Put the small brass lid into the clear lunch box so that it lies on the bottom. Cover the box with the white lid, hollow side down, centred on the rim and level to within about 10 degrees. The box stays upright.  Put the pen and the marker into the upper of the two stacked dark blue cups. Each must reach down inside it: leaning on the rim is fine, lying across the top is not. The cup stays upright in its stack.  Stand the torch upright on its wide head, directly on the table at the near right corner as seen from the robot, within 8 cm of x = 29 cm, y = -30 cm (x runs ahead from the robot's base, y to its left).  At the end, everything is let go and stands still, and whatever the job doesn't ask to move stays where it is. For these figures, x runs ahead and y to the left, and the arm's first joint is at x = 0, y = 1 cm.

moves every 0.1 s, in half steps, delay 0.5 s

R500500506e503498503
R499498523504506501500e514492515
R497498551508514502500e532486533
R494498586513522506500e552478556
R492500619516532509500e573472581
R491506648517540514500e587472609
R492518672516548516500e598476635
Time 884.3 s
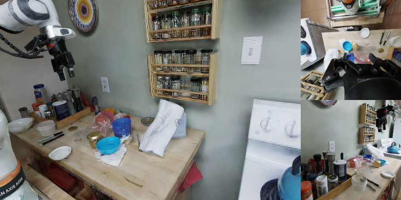C521 R406541435517597483422524558088e357465333

R491532690514556517500e599486659
R491548703514562517500e598500677
R489564710512568516500e590516687
R487580710508570513500e578534694
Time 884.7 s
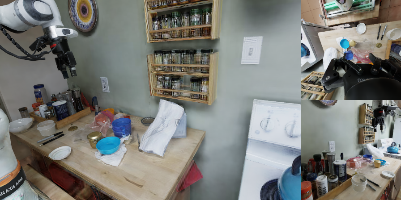C521 R406541445515598488428519566088e362463339

R485594703505570512500e561552693
R483604694503568509500e547566686
R481610681505566506500e531576675
R482608664503562503500e518582657
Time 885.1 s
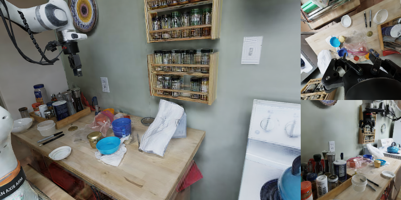C521 R405545469506600495447508585088e374461357

R481602643504556501500e508582636
R482588618502548501500e500576613
R485568594503538499500e496564587
R491542568503528499500e494548561
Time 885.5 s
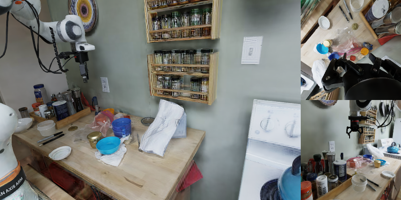C521 R403560496500600498478502598088e383467381

R496516545502518501500e495530536
R499500529502510501500
R500492519502508501500
R498490512502506501500
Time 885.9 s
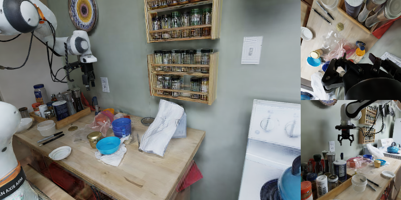C521 R400577514500600499504501600088e385477400

R497494510
R496496507
R496498505
R499498504
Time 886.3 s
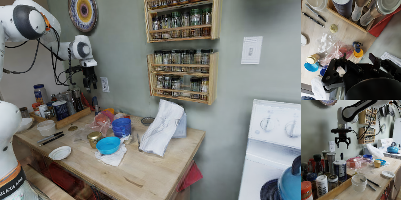C521 R399581520501600499511501599088e384482406

hold
hold
hold
hold
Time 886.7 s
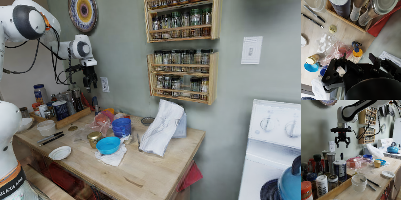C521 R399580521501600500513500599088e384482406

hold
hold
hold
hold
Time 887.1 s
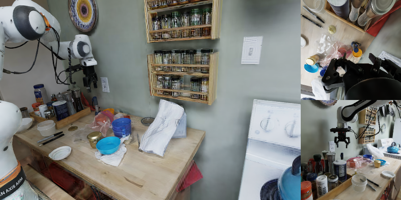C521 R399580522500600500514499599088e384482406

hold
R501524503500500500474
R502544507500500500474
R502550507500500500476
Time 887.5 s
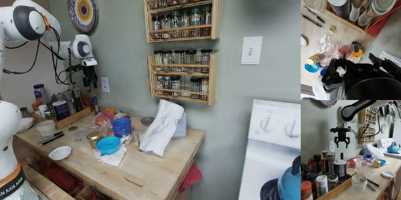C521 R399580521500600500514500599088e384482407

R503554511502500501486
R502548513504500501495
R504542514
R505530512
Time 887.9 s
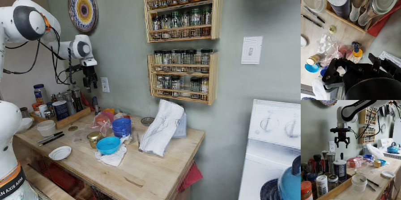C521 R399582521500600499514501599076e384483407

R505526510506500500500
R503522509506498500500
R504520508506498500500
R503520505
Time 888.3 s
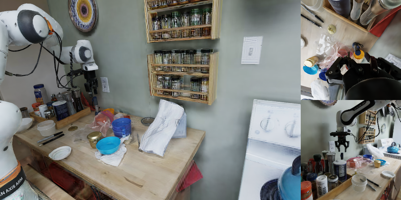C521 R399589521500600497514503599062e384485409

R503520505
R503518503
R503516503
R501512503
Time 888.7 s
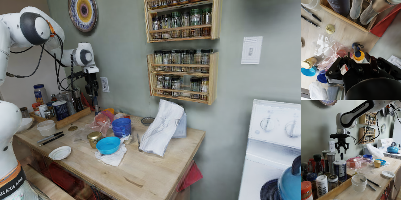C521 R399592522500600497514503599062e384487411

R501508503
R502506501
R502506501
R502506501504498499460
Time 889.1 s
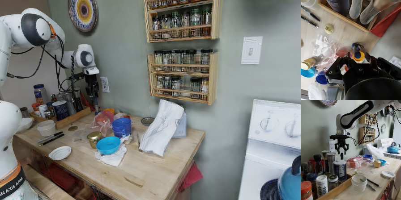C521 R399594522500600498514502599062e384487412

R503506499504498499460
R503504497502498501460
R501500496502498501460
R501496496500498500460
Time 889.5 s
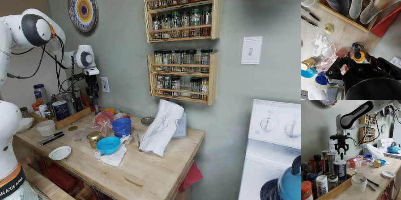C521 R399595522500600498514502599062e385488412

R501494496500498500469
R501494496500498500473
R501494496500498500473
R501494498500500500473
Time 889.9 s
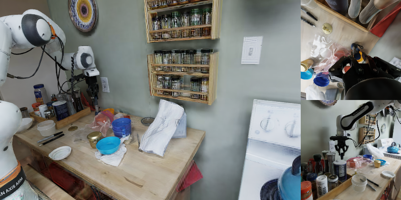C521 R399596523500600500514500599036e385488412

R501494498
R498494499
hold
hold
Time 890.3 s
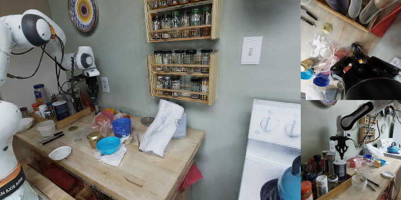C521 R399597523500600500514500599027e385488412

hold
hold
hold
R498472499
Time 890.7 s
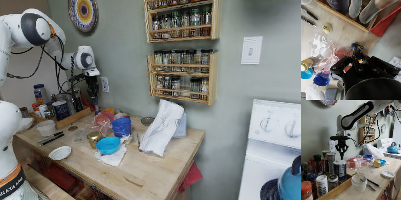C521 R400596522500600500514500599027e385487411

R500444500
R505420489497500503490
R509406478492498504490
R518408462487498508490
R524418451484496512490
R528428444481496515490
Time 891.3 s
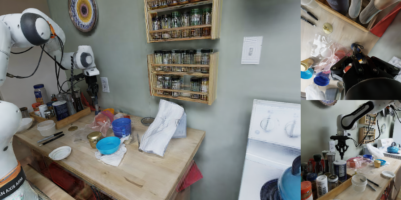C521 R399595522500600500513500599027e385486411

R529436442481494515490
R529442440481494515490
R527444439483494516490
R529450436483494516490
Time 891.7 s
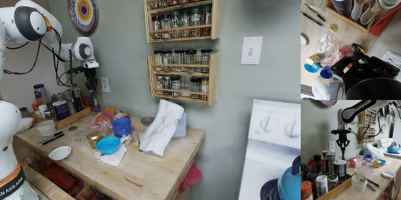C521 R401582518499600497513503599027e385482406

R532454432484494516490
R535464429485496514490
R536472425487496515490
R538482420488496513490
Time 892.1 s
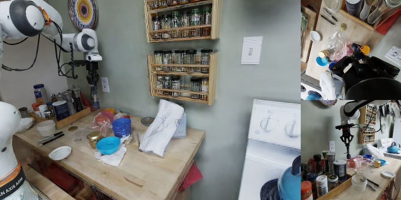C521 R406573508493599488510513599027e387479402

R538490413490496512490
R536494411490496512490
R537494409490496512490
R537494407491496510490
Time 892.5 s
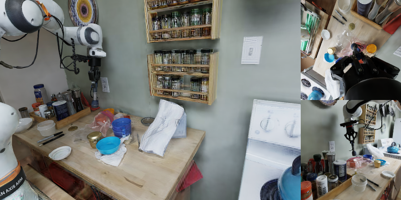C521 R412566498487597480507521597027e389477398

R537494409491496510490
R537494409491496510490
R539494408491496510490
R541494408491496510490
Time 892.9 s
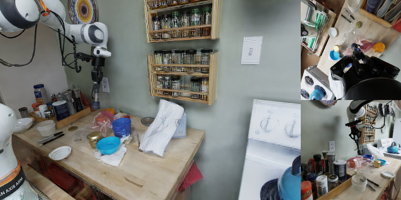C521 R418565486483595474503527596027e391474394

R543494409491496508490
R543494409491494508490
R546492407492494506490
R546492407492494506490
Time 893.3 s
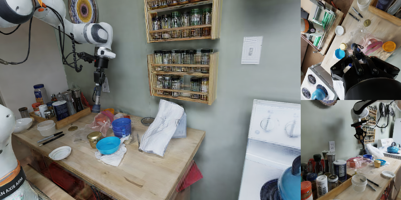C521 R424565473479593469500531595027e392471388

R548492408492494504490
R548492408493494502490
R548492408496494501490
R548490408498494499490
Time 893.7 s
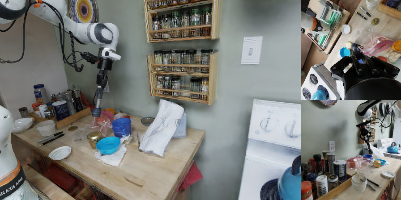C521 R430565461475591466496534594027e393469384

R548490408
R550490409503494497490
R549492411506494495490
R550496413509494492490
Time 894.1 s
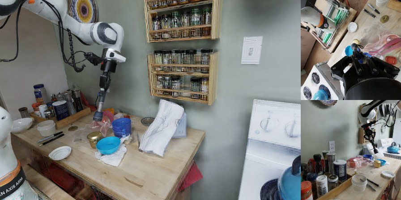C521 R436565448473589463493537593027e393467379

R552496416511494491490
R552496416513494492490
R552496416513494492490
R552496414514494490490
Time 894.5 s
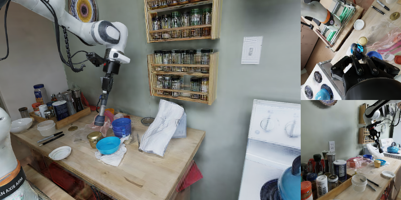C521 R442565435473588461491537592027e392465372

R554496414514494490490
R553496416514494490490
R553494416514494490490
R553494416514494490490
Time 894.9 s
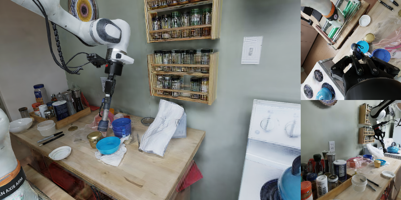C521 R449565422475590465489534594027e389463364

R553494416514494490490
R553494416514494490490
R555494417512494489490
R555500419514492488490
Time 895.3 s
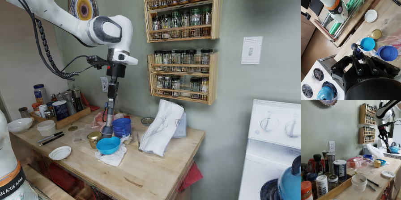C521 R455565409478593470488528595027e385461355

R554506421514492488490
R553522424517492486490
R550536428517494484490
R544552438519494485490
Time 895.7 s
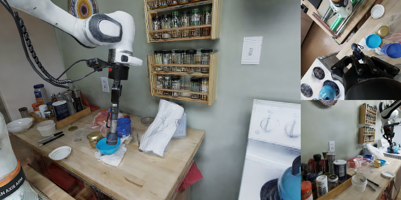C521 R462565396481595475487523596027e382461348

R539564447520494483490
R535570456518494483490
R533572462518494483490
R525548474512494487490
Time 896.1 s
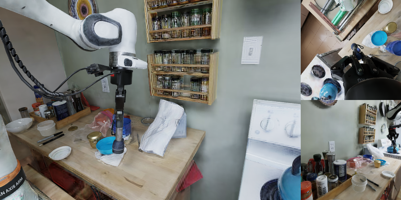C521 R468568385486597482485516598027e379461342

R526542477510496488490
R529534480508496488490
R532534479508496488490
R530530478505498491490
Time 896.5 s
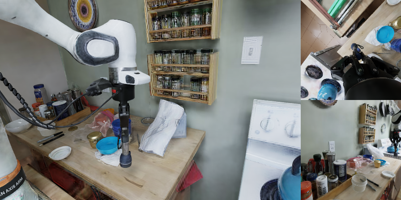C521 R472579377492599492483507598027e378462338

R529528482502498492490
R529524486
R529520488
R528518490
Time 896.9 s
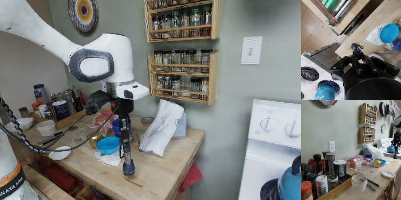C521 R472587375496600498481501598027e378462337

R530512491
R530512491
R530514492
R528514492
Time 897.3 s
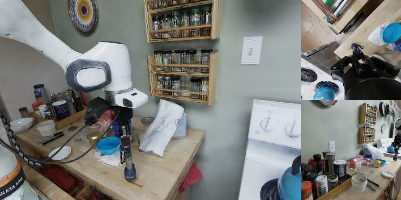C521 R473591374498600501480499598027e379462337

R527510494
R526504496
R528500498
R528498498
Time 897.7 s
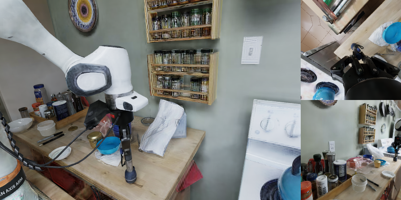C521 R473594374499600500480500598027e381462339

R526498498
R521498498
R515498500
R508498500
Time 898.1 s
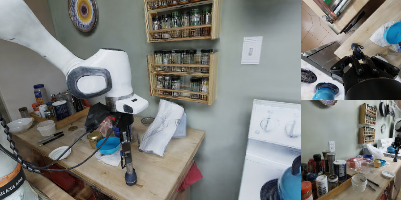C521 R473595373499600500480500598027e382462340

hold
hold
R496500499
R496500499
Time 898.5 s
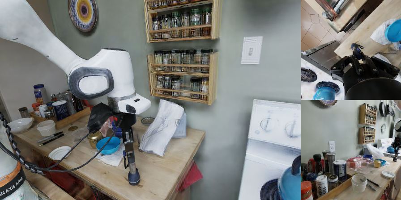C521 R476595373500600500480500598027e383462340

R496500499
R496498501
R496498501
R496498501
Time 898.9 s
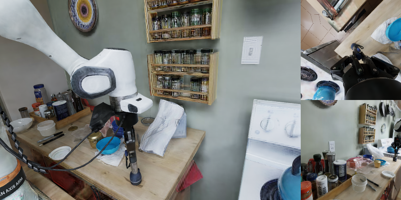C521 R477595373500600500480500598027e384462342

R496498501
R496498501
R496498501499500502529
R496498501499500502529
R496498501499500502529
R496498501499500502521
R496468501500500500512
R497438501
R484424516500500500484
R473422527501498498484
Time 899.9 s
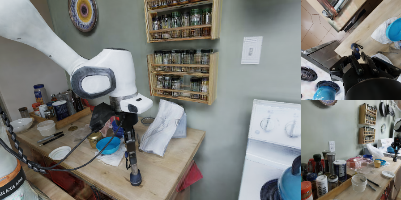C521 R477595373500600500480500598044e384462341

R456450541499498497487
R443476549
R435500555495498496500
R427512559495498496500
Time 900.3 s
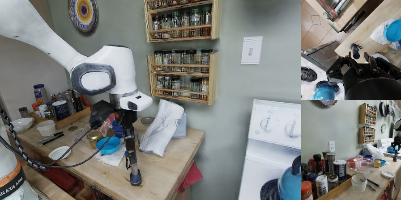C521 R476592374499600500480499598055e382462339

R427516561495498496500
R430514562495498494500
R432512563497498495500
R434512563498498493500
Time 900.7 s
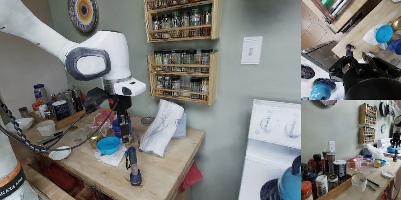C521 R469584382498600502476497597040e375463334

R435512566
R434512570500500494500
R434514571502500494500
R433516573503500497500
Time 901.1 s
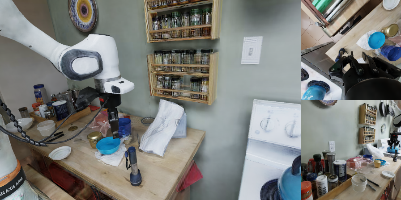C521 R459585391497600501473499596040e373463332

R433516573503500497500
R436516572503500497500
R436516572502500494500
R436518572501500496500
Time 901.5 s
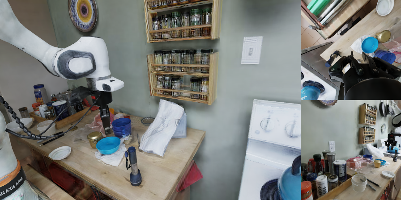C521 R448587402498600499469501595040e372463332

R435520574501500496500
R437524575501500496500
R439526575501500496500
R439528575499500497500
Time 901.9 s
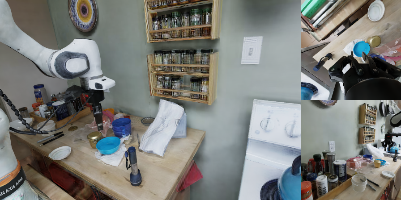C521 R439587411498600499466500594040e373463332

R441528576499500497500
R442526578499500497500
R443524581499500497500
R443524583499500497500
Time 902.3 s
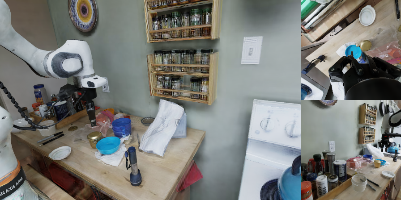C521 R428588422499600500463499593040e374463334

R442524585
R442526585499500497500
R440528586
R440528586499500497500
